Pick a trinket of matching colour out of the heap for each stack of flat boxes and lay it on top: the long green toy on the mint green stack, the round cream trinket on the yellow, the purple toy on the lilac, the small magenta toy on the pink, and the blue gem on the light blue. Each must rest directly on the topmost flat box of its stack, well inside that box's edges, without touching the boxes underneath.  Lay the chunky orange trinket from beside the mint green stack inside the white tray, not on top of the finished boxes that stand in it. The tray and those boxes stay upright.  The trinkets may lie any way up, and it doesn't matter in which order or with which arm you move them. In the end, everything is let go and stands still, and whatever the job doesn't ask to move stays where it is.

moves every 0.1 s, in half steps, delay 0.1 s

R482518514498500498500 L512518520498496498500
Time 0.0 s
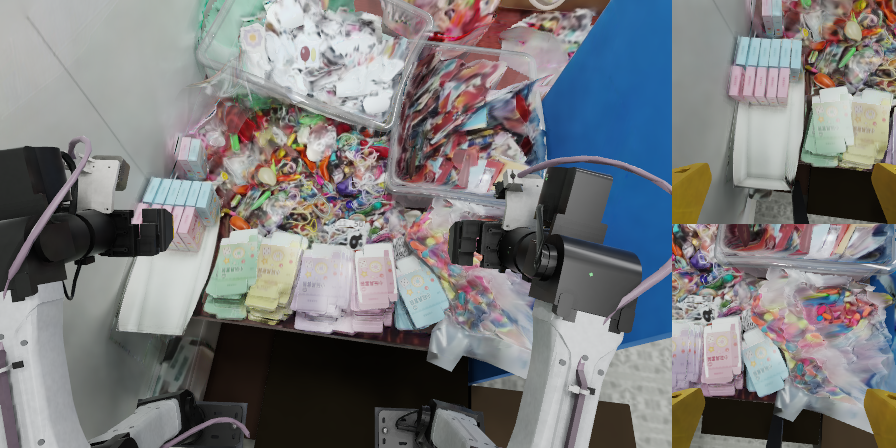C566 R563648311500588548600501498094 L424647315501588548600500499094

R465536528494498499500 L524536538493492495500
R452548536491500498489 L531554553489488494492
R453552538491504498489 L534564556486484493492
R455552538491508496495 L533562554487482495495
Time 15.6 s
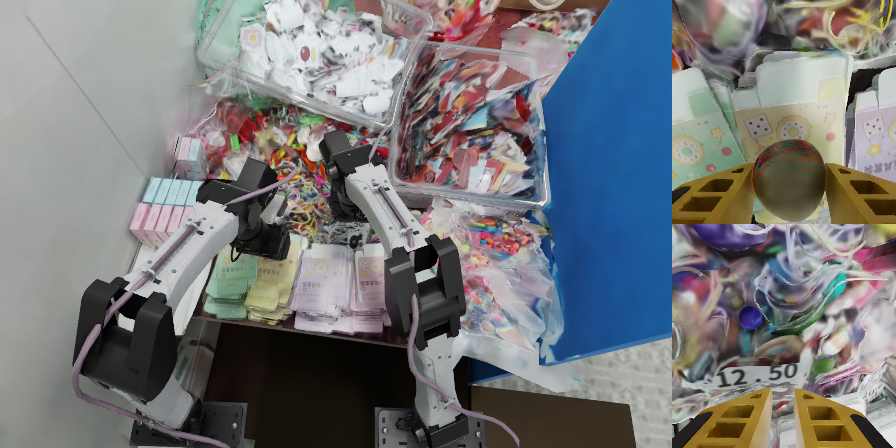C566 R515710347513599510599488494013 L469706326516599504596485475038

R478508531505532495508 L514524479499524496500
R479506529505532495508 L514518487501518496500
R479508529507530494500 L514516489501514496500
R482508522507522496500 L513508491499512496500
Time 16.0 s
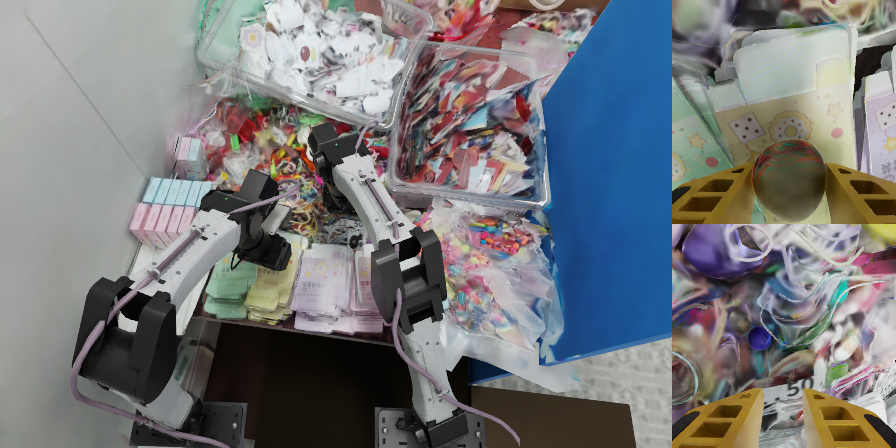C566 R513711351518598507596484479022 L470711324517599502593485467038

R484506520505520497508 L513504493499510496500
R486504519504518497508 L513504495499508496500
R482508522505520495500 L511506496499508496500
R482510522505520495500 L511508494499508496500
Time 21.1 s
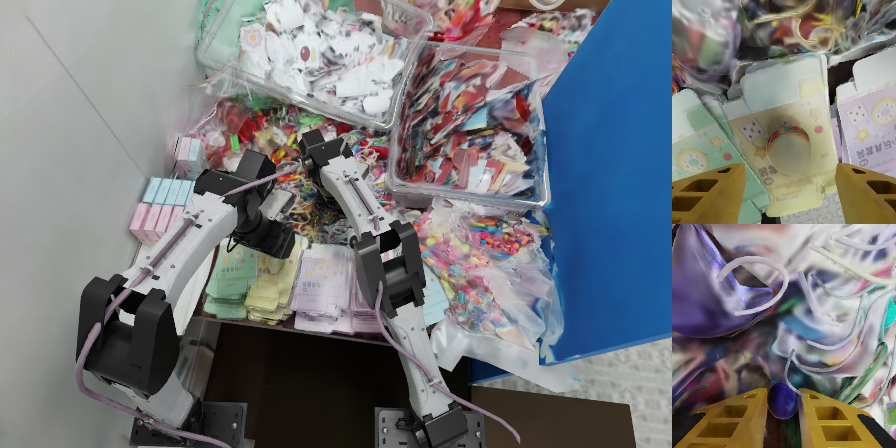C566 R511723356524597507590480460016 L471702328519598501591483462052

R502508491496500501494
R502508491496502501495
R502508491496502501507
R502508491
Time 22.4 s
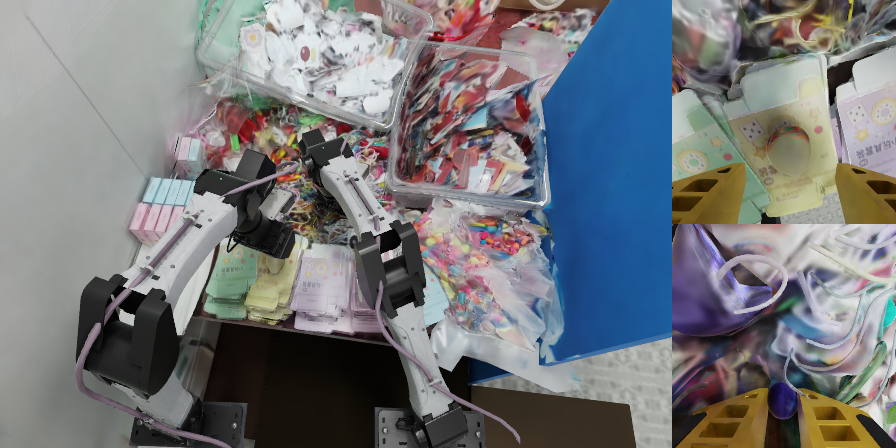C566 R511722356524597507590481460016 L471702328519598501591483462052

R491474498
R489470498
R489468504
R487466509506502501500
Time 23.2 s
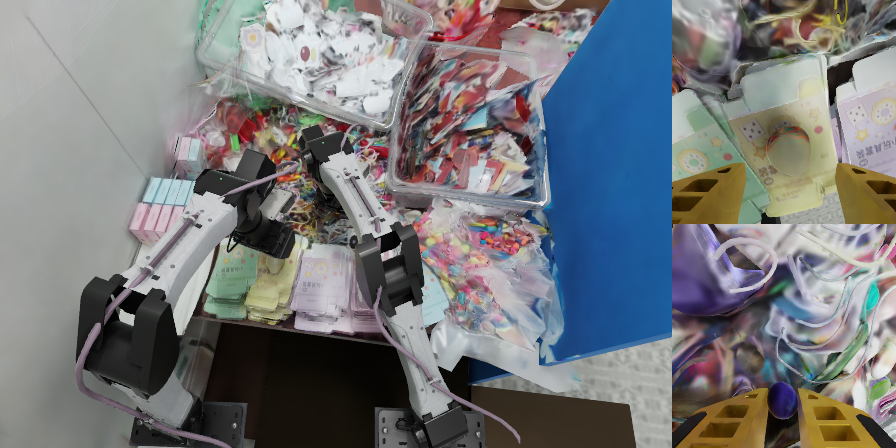C566 R510719354523597502590479461016 L471702328519598501591483462052

R494480509508502500500
R493480507506502499500
R494480509508502500500
R495486507506502499500
R498492502
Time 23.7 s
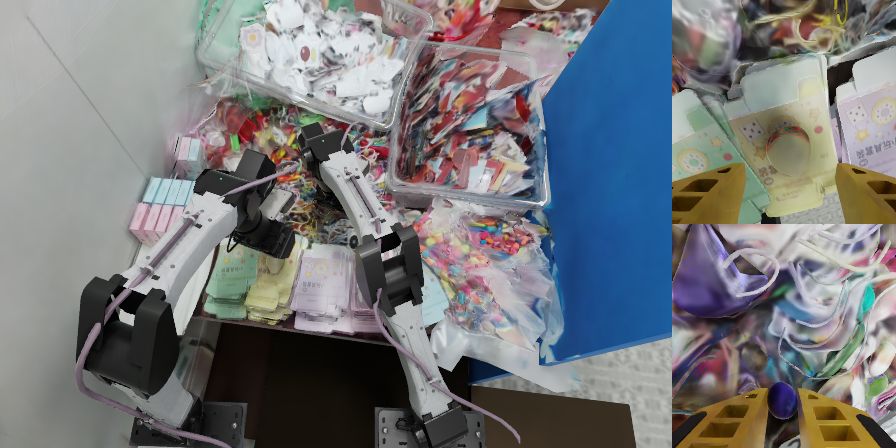C566 R510718355523597504590480460016 L471702328519598501591483462052

R496492503
R500496502
hold
hold
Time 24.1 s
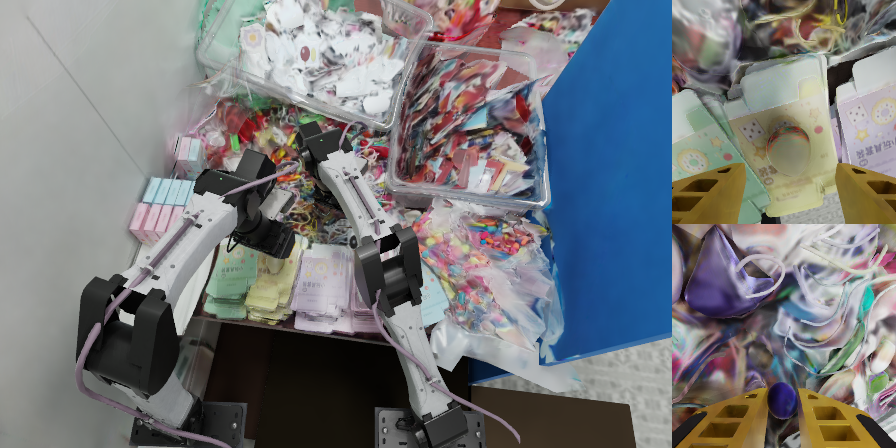C566 R509717355523597505589481459016 L471702328519598501591483462052

hold
hold
hold
hold
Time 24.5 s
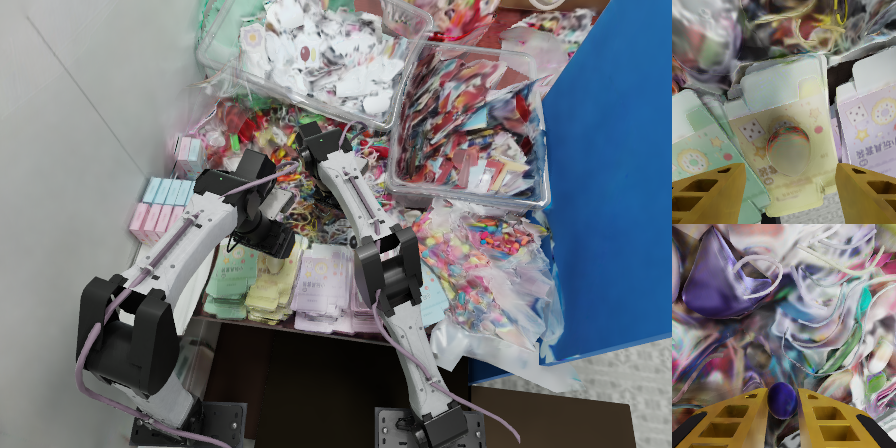C566 R509717355524597505589480459016 L471702328519598501591483462052

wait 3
R503486493
R505472487500498502500
R516452470503498504500 L493500518501504506500
R527430454504498507500 L489500537502508510500
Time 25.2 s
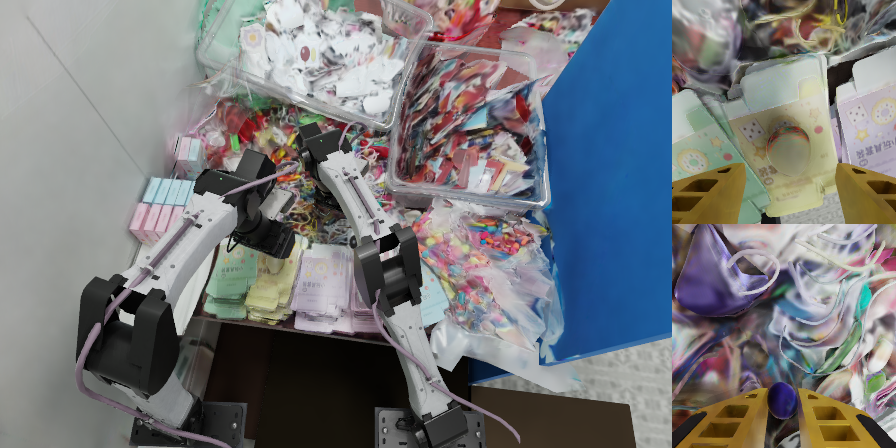C566 R511718352525597502589477460016 L471702328519598500591482462052

R523418465508498509500 L488502539504510511500
R531422461511498512500 L479502549505514515495
R545450450509498513500 L475498558506518519495
R558468435502498510500 L473500569506520521494
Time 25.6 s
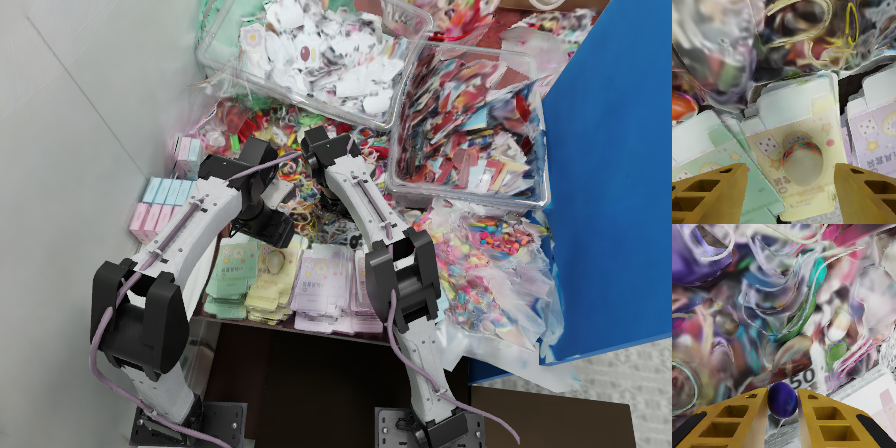C566 R514711347523597506590481460016 L470702334515599500590486458049

R564474432502498510500 L470502573507522523494
R562474432504498511500 L468502574507524525494
R559476431504496511500 L468504574507524525494
R558476431504496511500 L470510565507522523494
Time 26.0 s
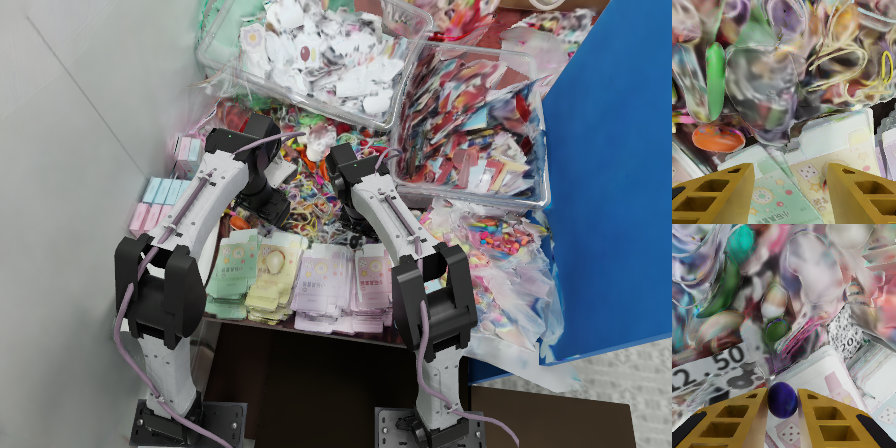C566 R525709335520598506590484458016 L467701348505600501585496448039

R557480429504496509500 L473516558507522523494
R557484429504496509500 L473520550504520522494
R557486429504496511500 L477520539504518520494
R557488429504494511500 L478520531504514518495
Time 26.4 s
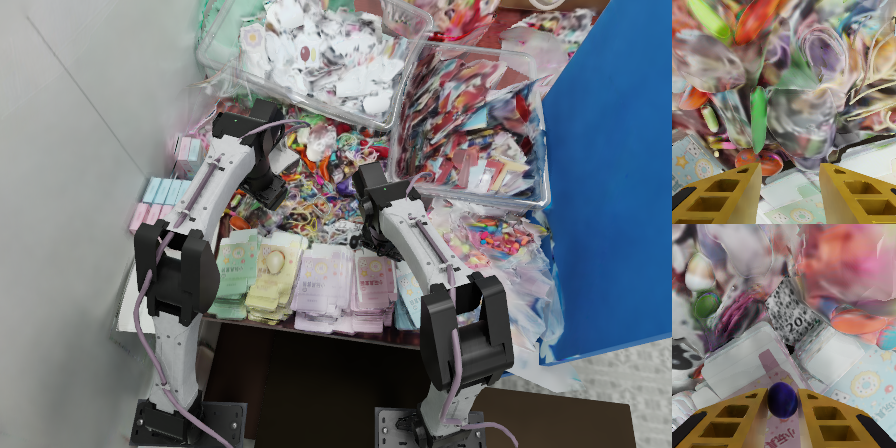C566 R535708325518598507590487458016 L464704357498600504580504440030

R556490432504494511500 L481518526503512516500
R552498432504494511500 L485512517502508512500
R545506438504494509500 L487508509500506508500
R536508444502494510500 L488504502499502506500
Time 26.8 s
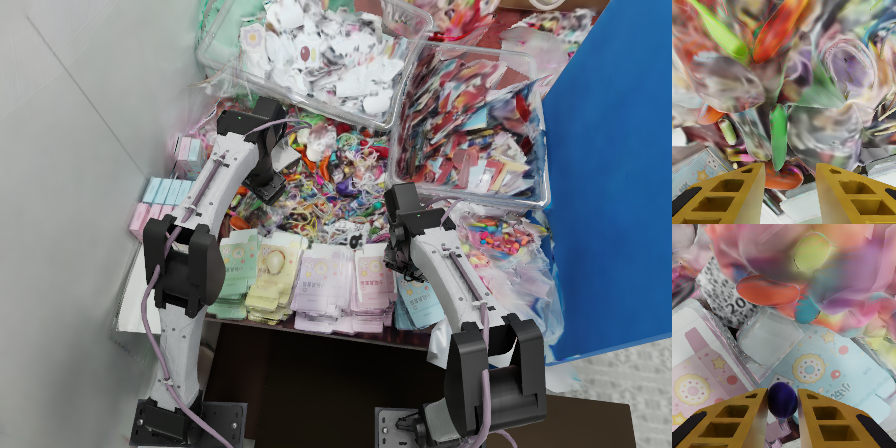C566 R545708315515599509590490457016 L463706360494600505577508437028

R521506461502492508500 L491504504501502506500
R513514473504494507500 L492504502
R506520480504494507500 L492504500
R505524476502496508500 L493506497
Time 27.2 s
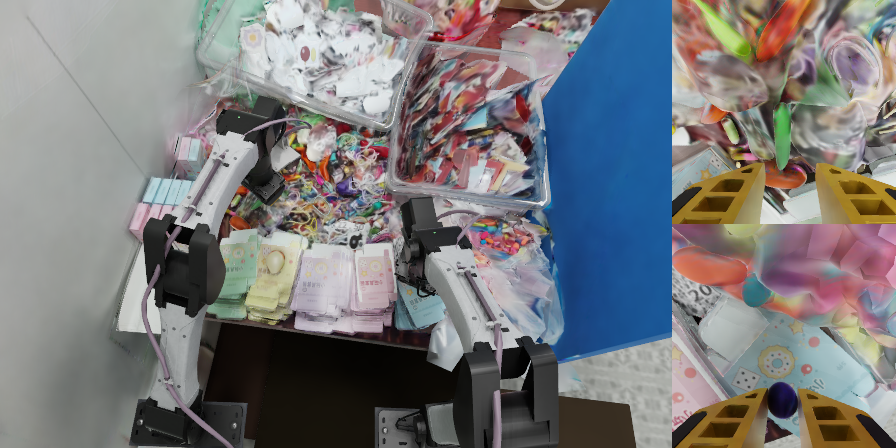C566 R548710311513599509590492458016 L463706360493600505577509436028

R504518481502496508500 L496504499
R503514483504496507500 L497506496
R501512485503496505500 L499506496
R499514486503496505500 L499506496
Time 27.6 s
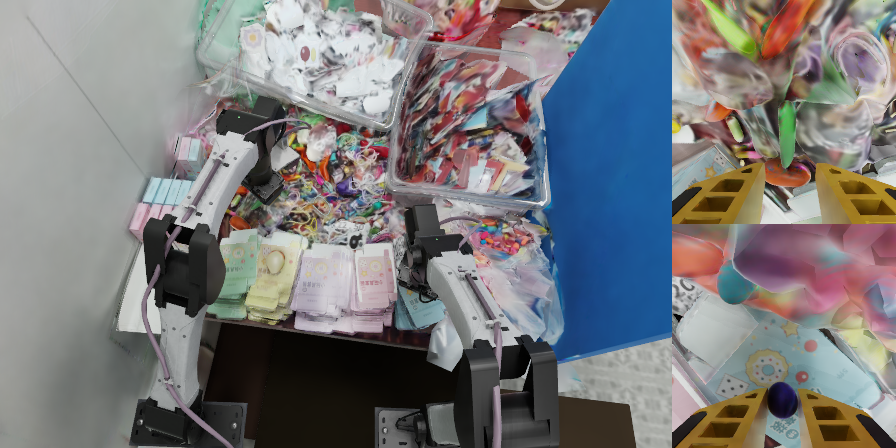C566 R549714310512599509591492459016 L462706360491599506576510436028

R499510486503498505500 L501506496
R499510486503498505500 L501506496
R500512488501498506500 L502504498
R500510488501498506500
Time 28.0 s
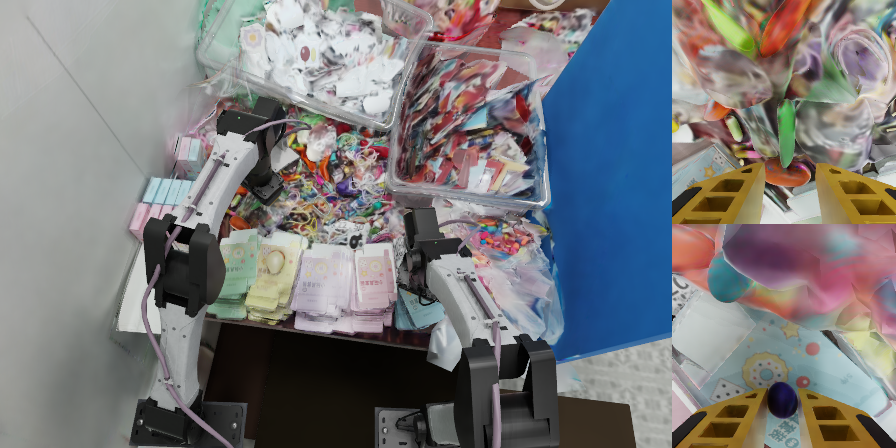C566 R549715310512599510591493459016 L462706360491599505576510436028

R500508488
R499508486
R499506486
R499506486
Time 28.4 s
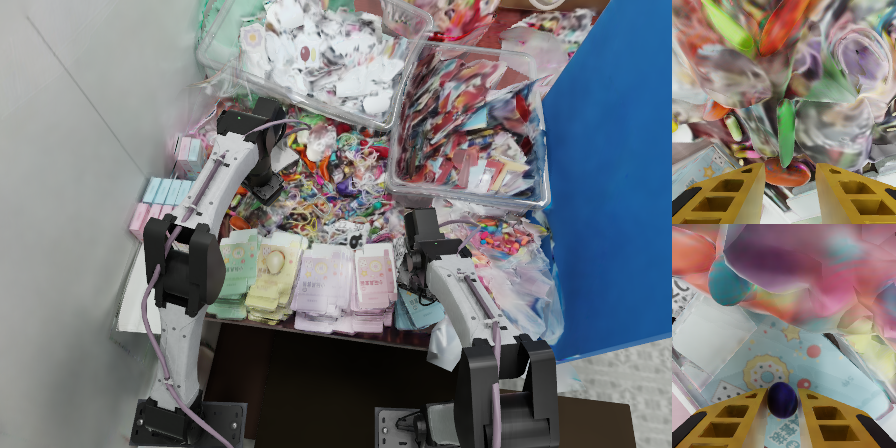C566 R549716310512599511591494459016 L462706360491599505576510436028

R499504486
R500504488
R498504490
R499502494
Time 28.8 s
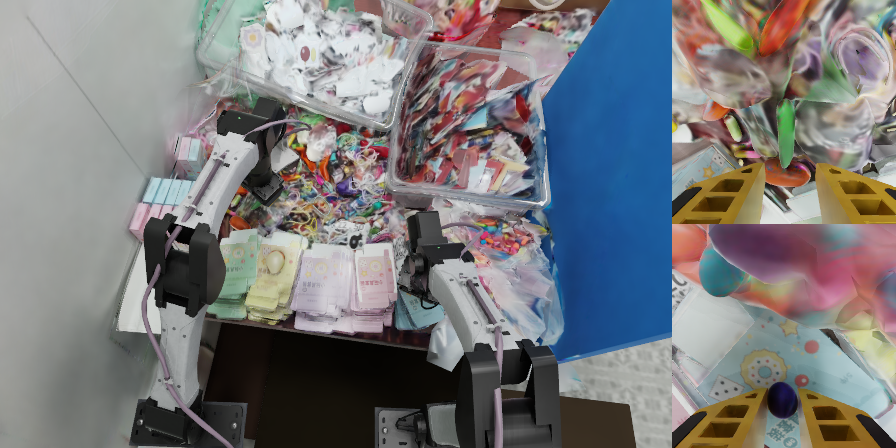C566 R549716309510599511591495460016 L462707360491599505576510436028

R499502494
R499502496
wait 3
R500500498500500500515
R500500500500500500515
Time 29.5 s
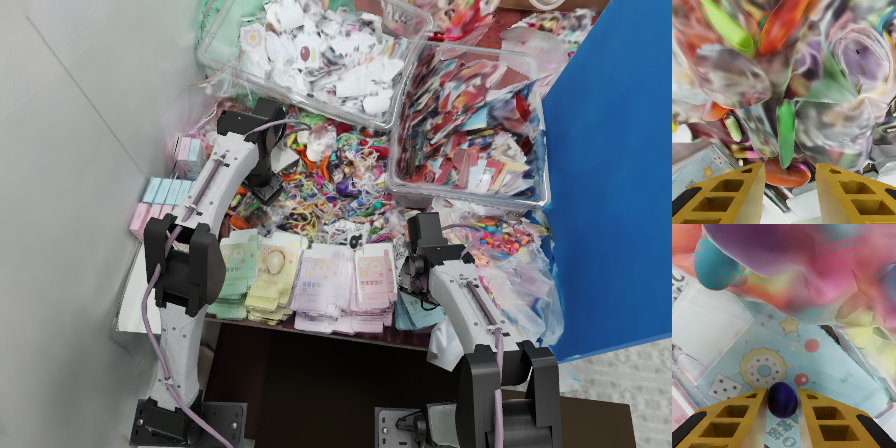C566 R549716308510599511592496460019 L462707360491599505576510436028

R501498504502500500508
R502494508
R502494508
R502494508
R502486508 L496516501498502500500
R502480508 L494534499496504501500
R500464510504496497500 L494550499496504501500
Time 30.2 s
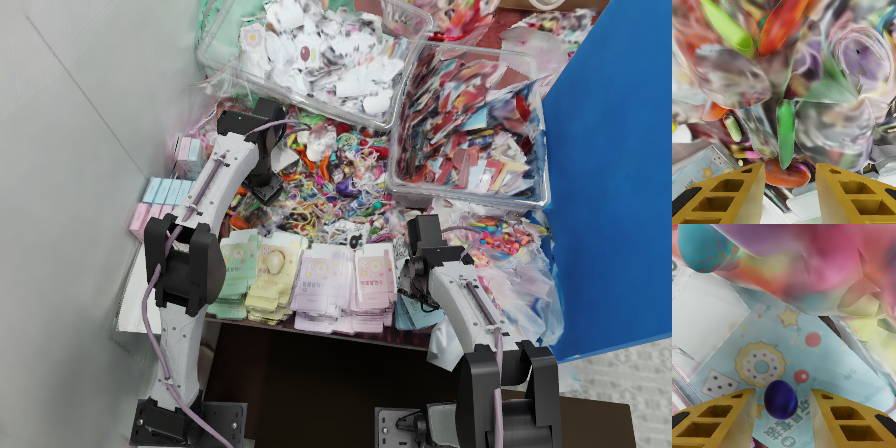C566 R549717307509599509592495460030 L462708360491599505576510436028

R497450515505494497500 L491558496494506501500
R494434530509478494500 L491552496494504501500
R489426539511464492500 L489540496
R482434544508452488500 L489528498
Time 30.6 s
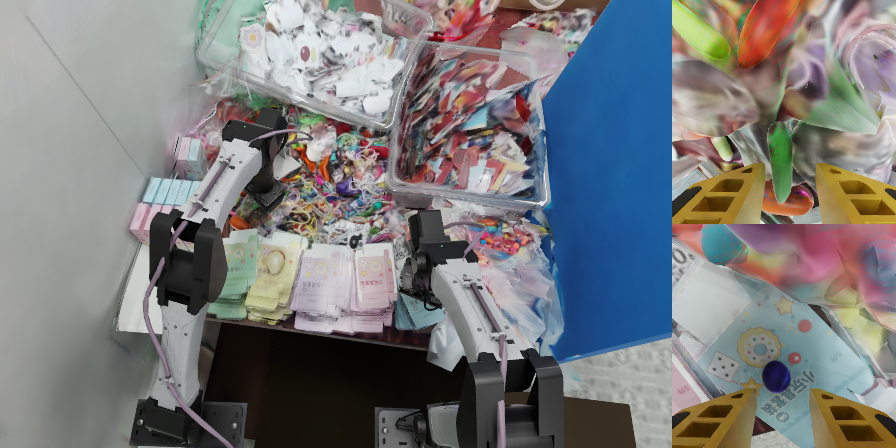C566 R549710308510599508594494466030 L462716360490599503574509434028

R473444548507446486500 L489522498
R466462554505444485506 L493510504502500500500
R460480557503444485506 L496502509504500499500
R460496553499448484505 L496500509
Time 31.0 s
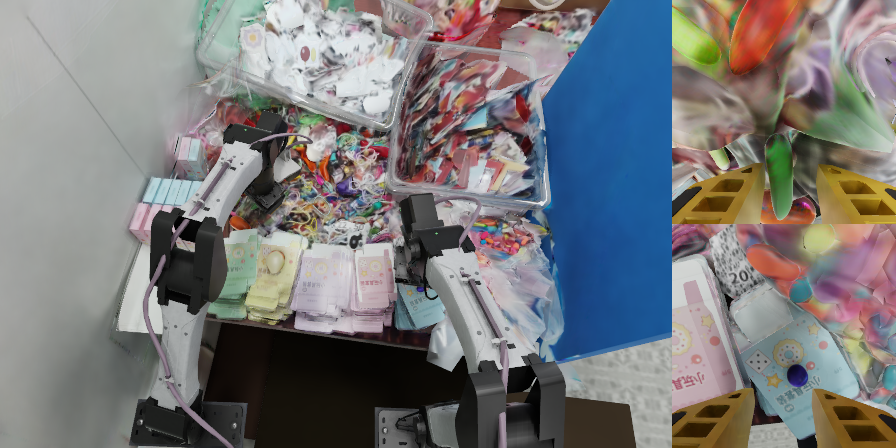C566 R544703315511598514599490492035 L462717360490599504574510434028

R462500546499454486500 L495500507
R468498543502460487500 L495500507
R478494535504472491500 L495500507
R485494527505484493500 L495500507504500499495
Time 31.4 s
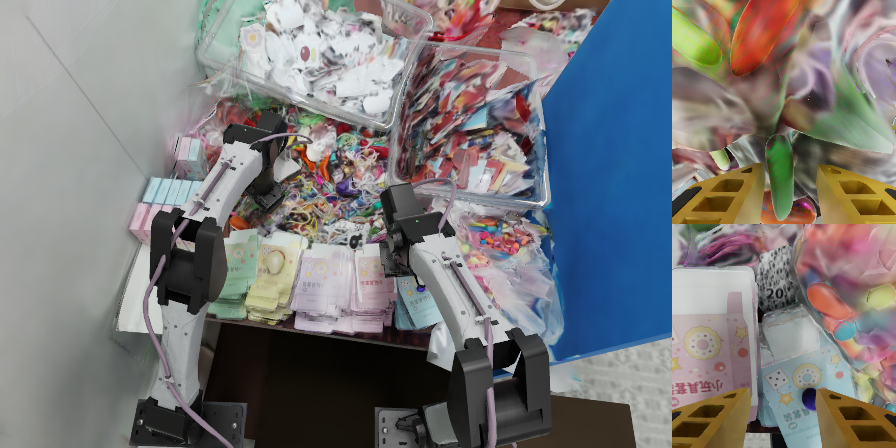C566 R540704319513598515598485512037 L462717360491599504574510434028

R490494522503490495500 L495500507504500499495
R490496520503494495500 L495500503502500500494
R491496518504496497500 L494500499500500500494
R491496516504496497500 L495498497498500500494
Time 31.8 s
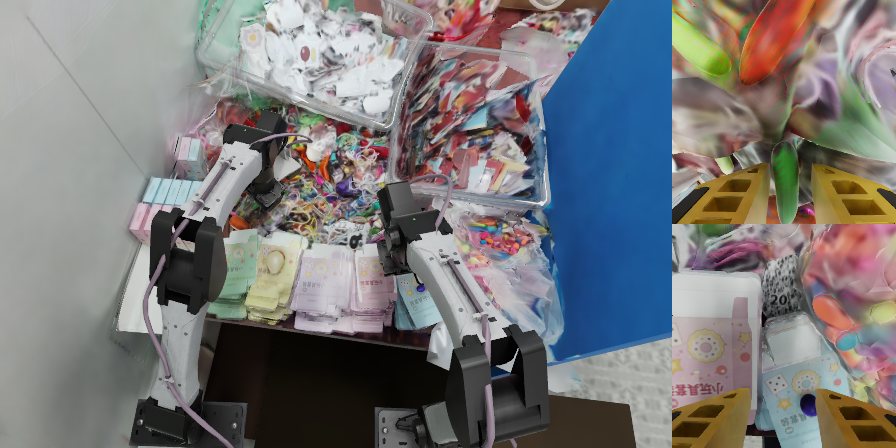C566 R539704320514598515598484515037 L462717361491599506574511434021

R493496514 L495498497498500500494
R496498509 L498498498500500500494
R499500504 L500498498500500500494
L502498498500500500495
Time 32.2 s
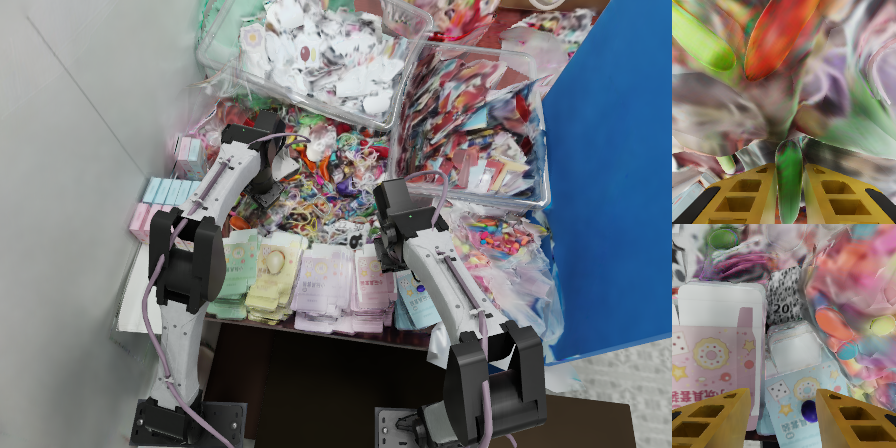C566 R538704322515598517597483516037 L461718361491599505574510434012

L502496500500500500495
L502496500500500500495
L502496500500500500495
L502496500500500500507
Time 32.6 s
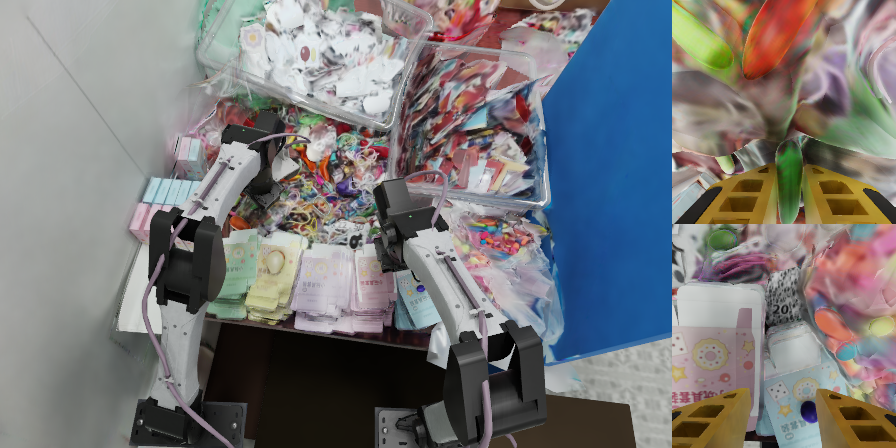C566 R539704322515597517597483516037 L461718361491599505574510434012

L502496502
L502488502
L504480501
L505480503
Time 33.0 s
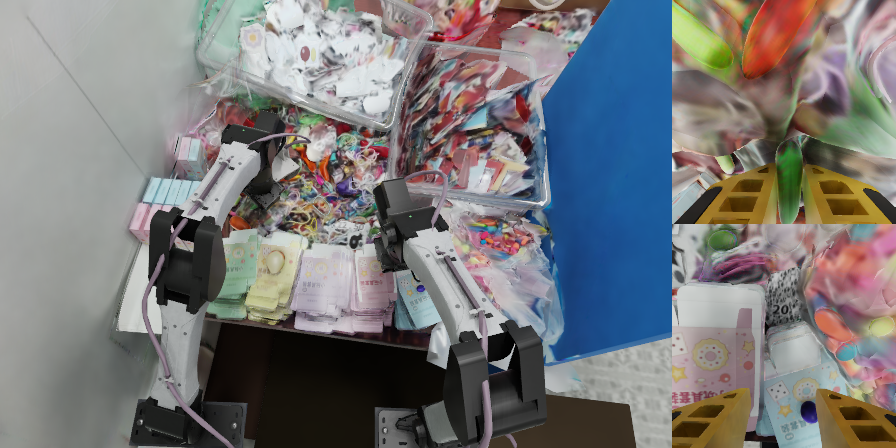C566 R539704322515597517597483516037 L461718361491599505574510434012

L506476507
L506472511506500499500
L508468511508500498500
L509464513508500498500
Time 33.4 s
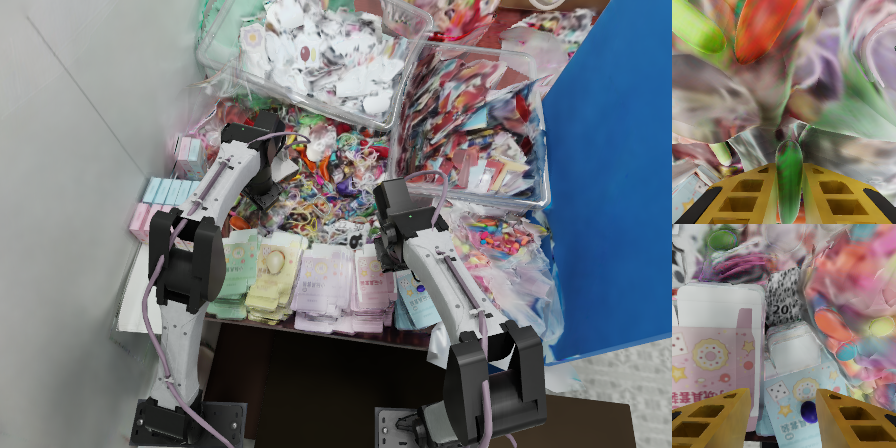C566 R539704322515597517597483516037 L460717360490599503574509434012

L509462513508500498500
L509462514510500498500
L509470514507500496500
L506474511507500496500
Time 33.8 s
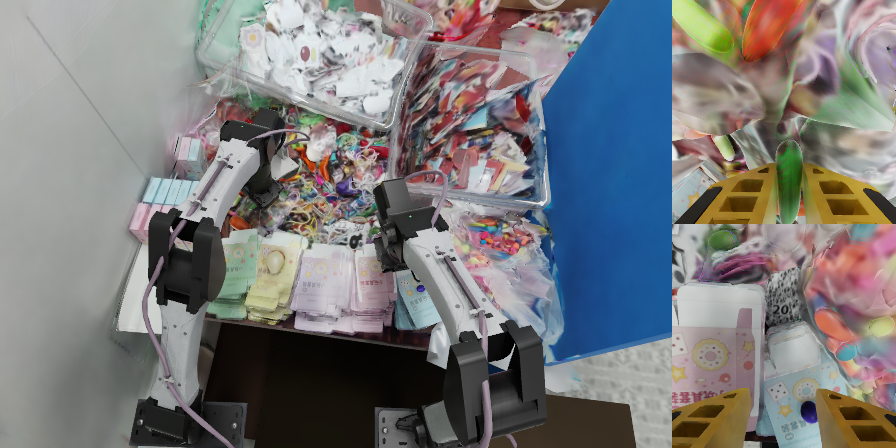C566 R539704322515597517597483516037 L460715360490599502574509434012

L509474513508500498500
L508478511508500498500
L509478513508500498500
L506480511506500499500
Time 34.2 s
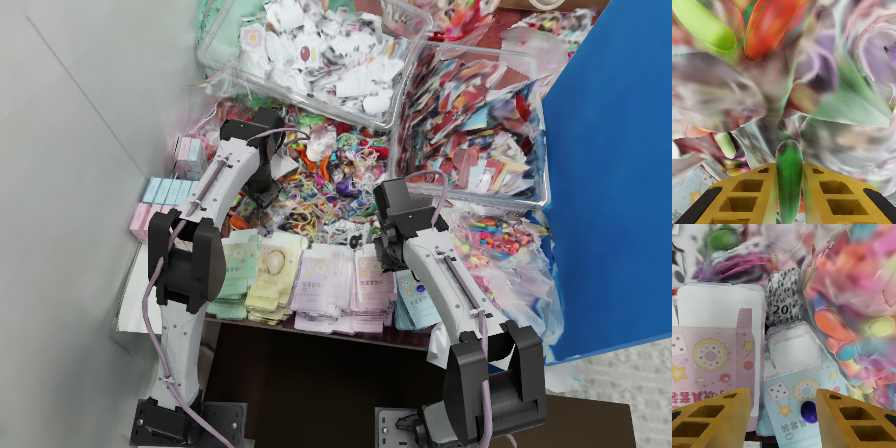C566 R539704322515597517597483516037 L461714360490599503574509434012

L504482507
L501490504
L500494500
L500494500
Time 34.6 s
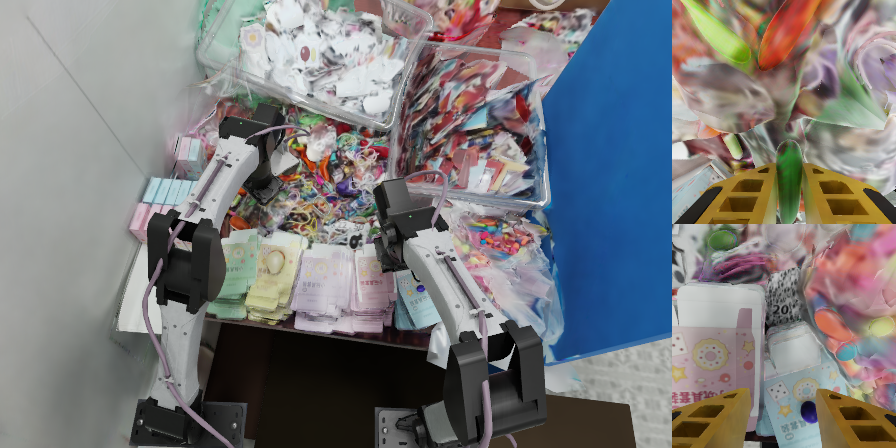C566 R539704322515597517597483516037 L461713361491599505574510434012

L500494500
L500494502
L500496502
L500496500
hold
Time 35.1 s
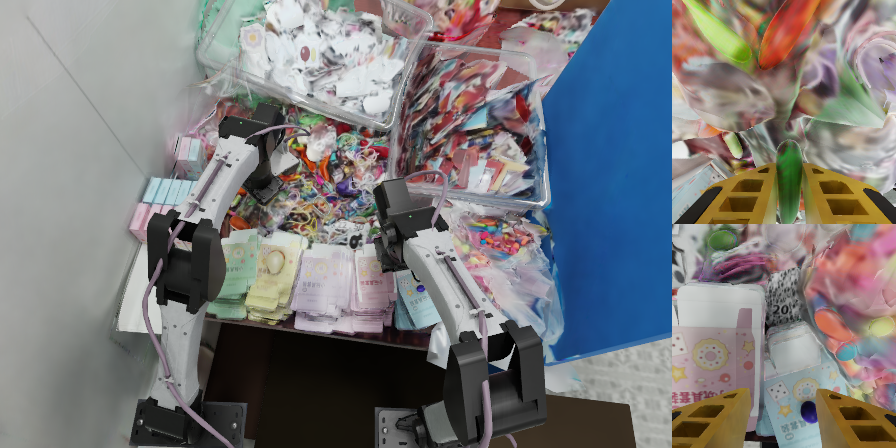C566 R539704322515597517597483516037 L461712361491599505575510434012

hold
R483500516499484496500 L497486486499488496500
R468502533501470494500 L495474475497474495500
R458502545500456490500 L491470457494462493500
R461498549500452488500 L489478445492454489500
R461498549501450485506 L487496435489448488500
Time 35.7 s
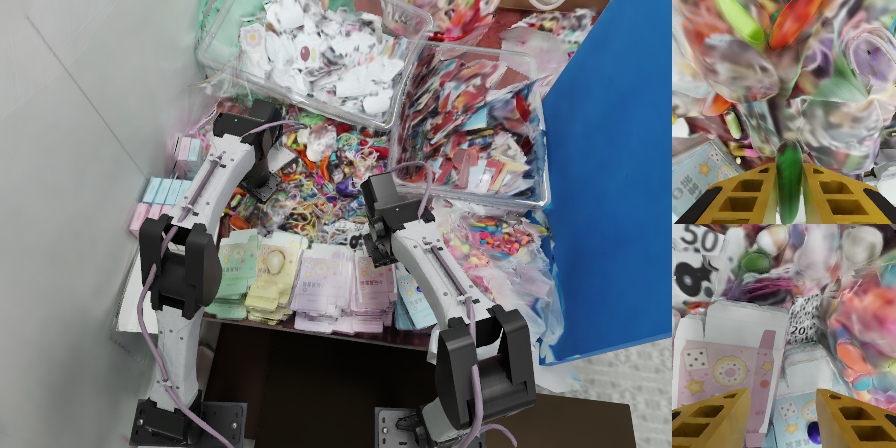C566 R533705327514597518593481531037 L460706359492600506582510443012

R461498551501448485506 L482508430487444488500
R461498549501446484505 L477516427485442489500
R461498551499446484500 L478518433489442488500
R461498549499446484500 L480518433489444488500
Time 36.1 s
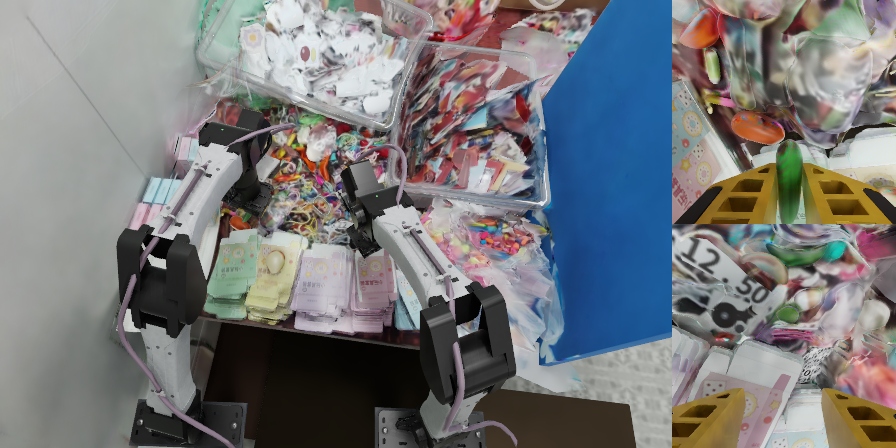C566 R524705337514596523579475557045 L457704346497600499595502469012

R461500549499446484500 L480518431489444488500
R462500546499446484500 L482518430489444486500
R460500547499446484500 L482518430487442486500
R463500548499446484506 L482522432487442486500
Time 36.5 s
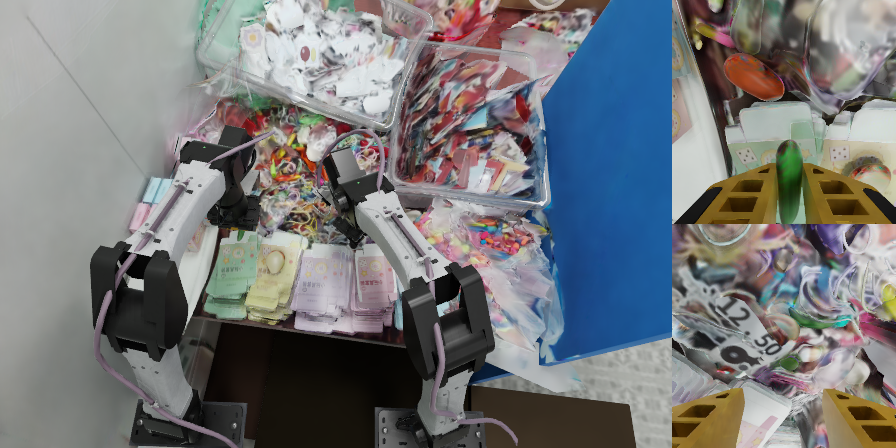C566 R517706344513596526562472573045 L453704337502600496600497493012

R467500549498446482506 L485526436487444486500
R478500551498444482500 L489540443487446488500
R484498552496444482500 L491554453487446488500
R493500555496444482500 L495558464488460490500
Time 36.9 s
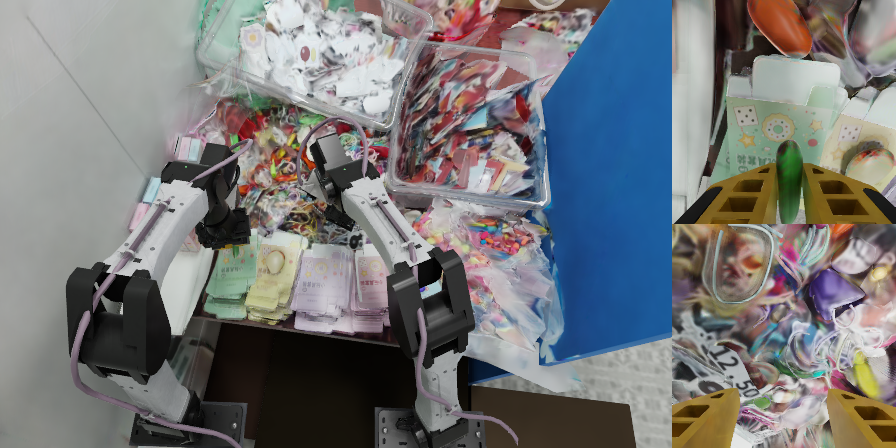C566 R510705355511594531534467588051 L450707328510599497597491524012

R499502555497446484500 L496556470486472493500
R505506534496460489500 L498540478489484496500
R510514529494464489505 L498534482491490496500
R511520526494468491505 L497534484491494498500
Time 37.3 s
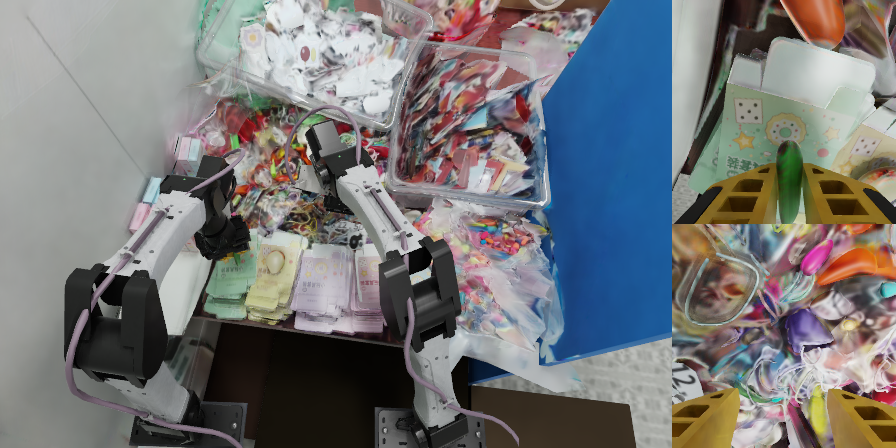C566 R508705362510594534512465593052 L450711326513599495594489534012

R509522527494468491500 L497534484491496498500
R510520518495476495500 L497532484491498498500
R508516519497480496500 L497530484491498498500
R507514517498484498500 L496530482492498500500
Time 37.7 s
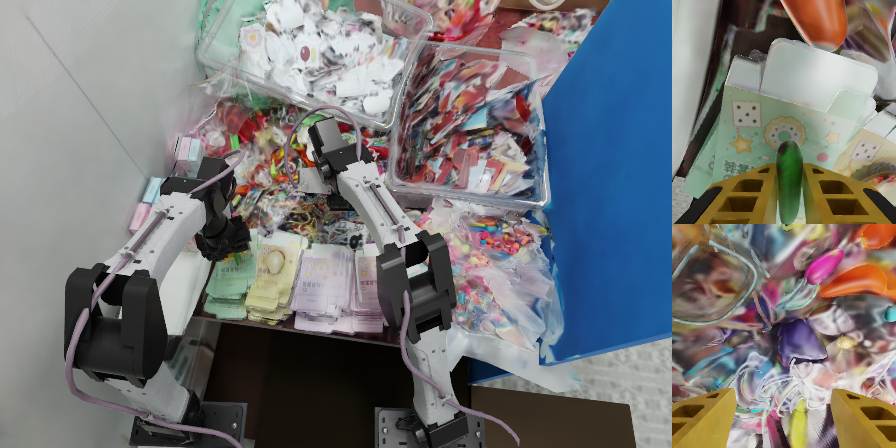C566 R508708365509594533497467594055 L450712327513599496593489535012

R507514517498484498500 L496528482492498500500
R509518516498486498500 L496528482492498500500
R509518516498486498500 L496522489492500500500
R509518516498486498500 L496516493
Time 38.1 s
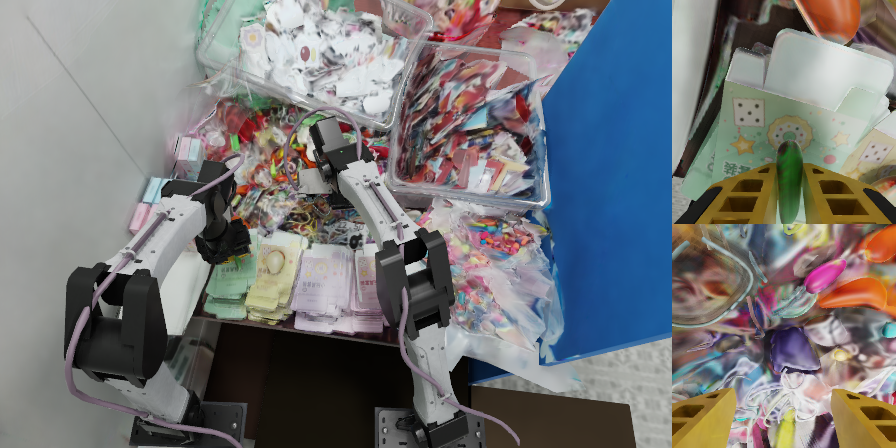C566 R507710368508594534488467594055 L450713325514599495593489536012

R511512512498490498500 L499514496
R510508508498494500500 L501514496
R509504506 L501510496
R509504506 L500506498
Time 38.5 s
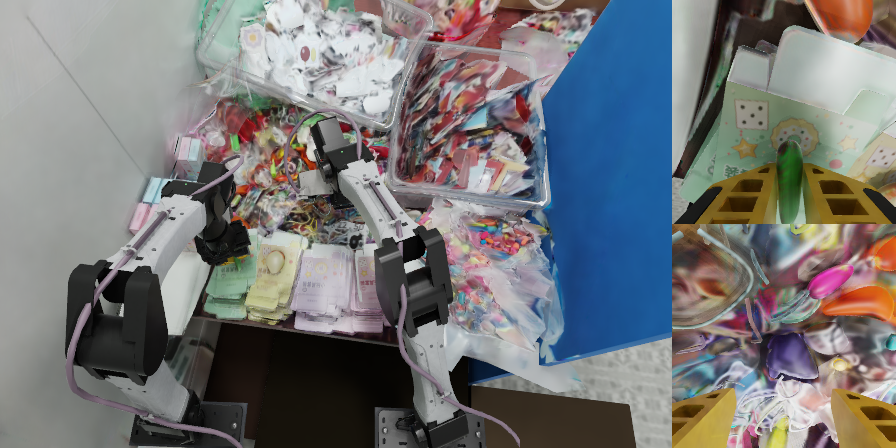C566 R507712369507594534483467593055 L450715325514599493593490536012

R511504506
R511504504
R509504504
R504504501
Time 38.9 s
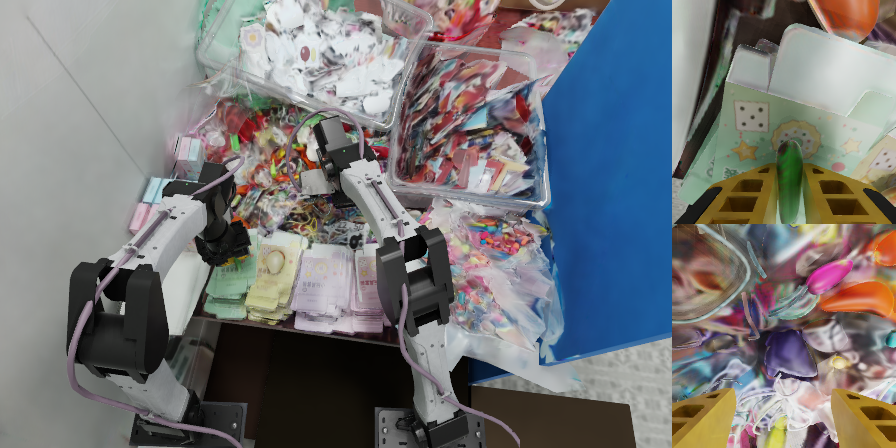C566 R508712369507594534483467593055 L450715325514599492593490536012

R500502500
hold
hold
hold
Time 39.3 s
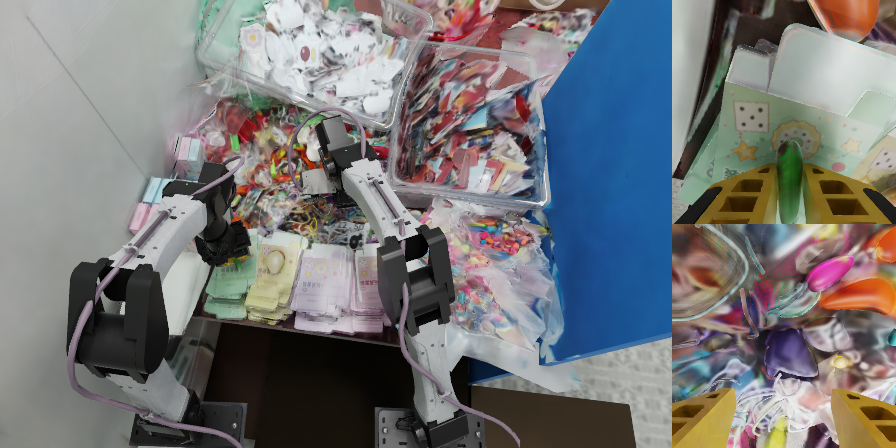C566 R508712369506594534483468593055 L450715325514599492593490536012

L500498500500500500515
L500498500500500500515
L500498500500500500508
hold
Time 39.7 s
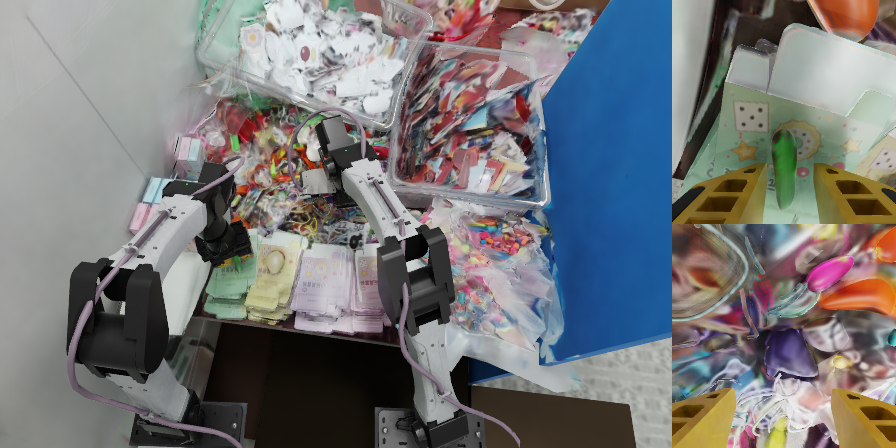C566 R508712369506594534483468593055 L450715325514599492593490536026

hold
hold
R504518509 L500492500
R507536517500502500500 L500486502
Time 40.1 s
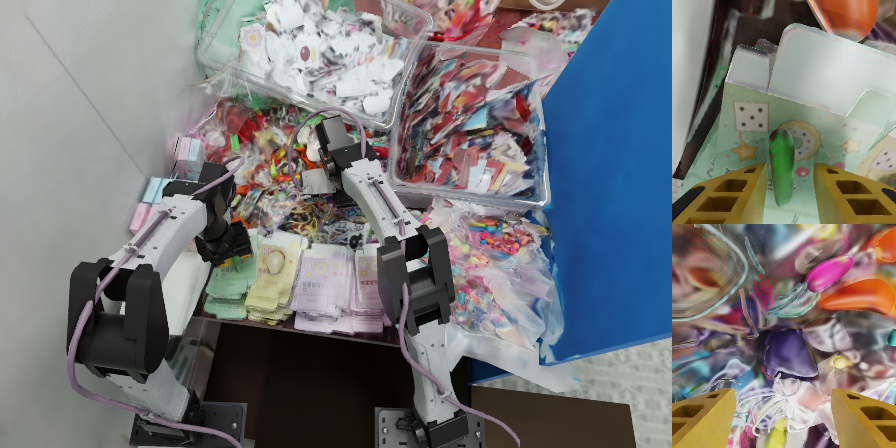C566 R508712369506594534484467593055 L450715325514599492593490536026

R511552522 L499474504
R512558520 L500460510504498501500
R507548517 L501440526512488508500
R501534514 L500424541519478514500
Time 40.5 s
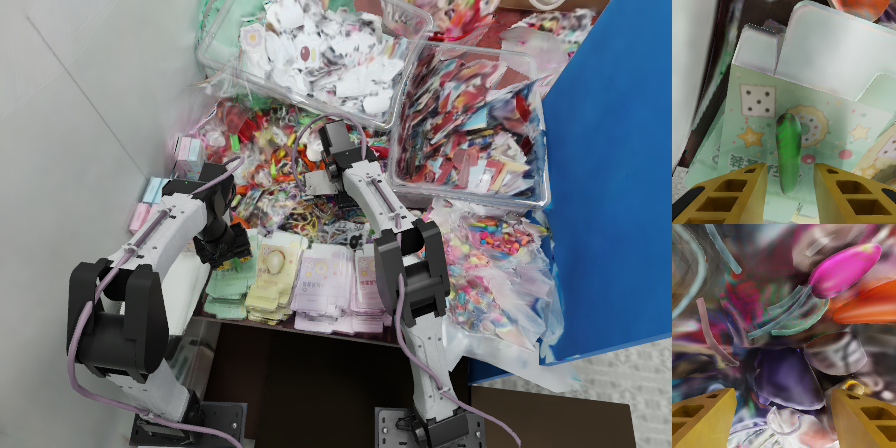C566 R510722373507594533485468593055 L449713323513598489593492537026

R498520511 L499430557525468522506
R499522506 L498440570528462529506
R500522502 L500460580527460531506
R500524500 L497482586523458532500
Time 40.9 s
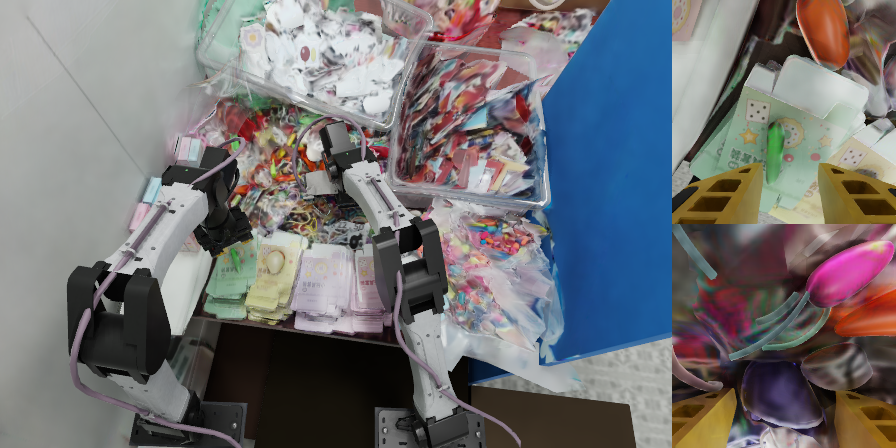C566 R510722374507594534484467593055 L449706331506600498588496548032

R498524500498500500495 L492510581519456533505
R500524500498500500495 L491526575517456533500
R500524498496500501494 L493524567520460531500
R499524496496500499494 L494518562522464528500
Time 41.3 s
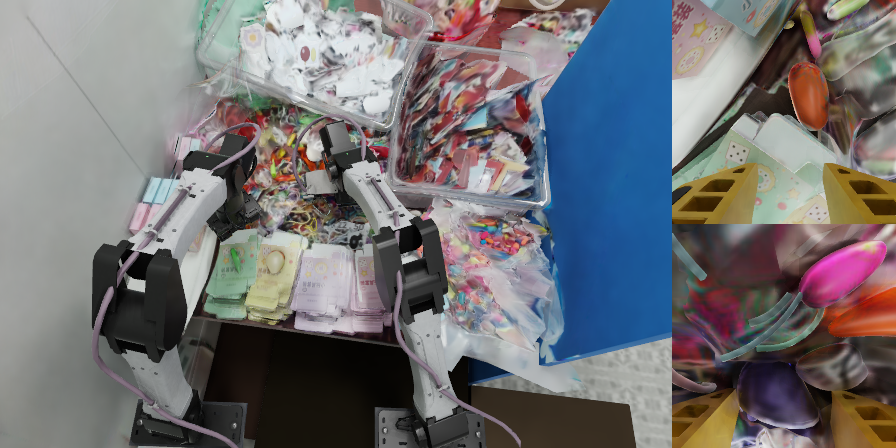C566 R510722375506593535485466593050 L448710341491600503577505564037

R499524496496500499494 L497502544518474521500
R501524494496500499494 L498490531515484513500
R501524494496500499495 L501484524514492507500
R501524494496500499495 L503482524511496506500
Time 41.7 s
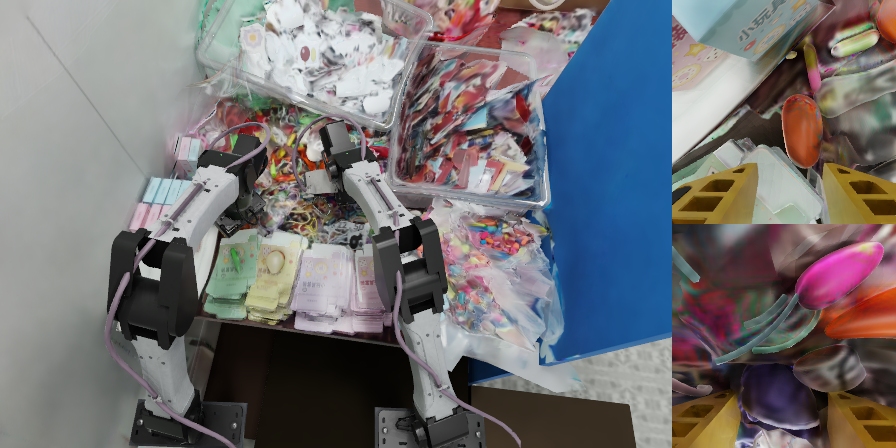C566 R509722375506593535485466593046 L447713345482598505569509572037

R501516494496500499507 L504484522511496506500
R501510494 L504484520511498506500
R501498494 L505488513507498505500
R501490494 L504492507
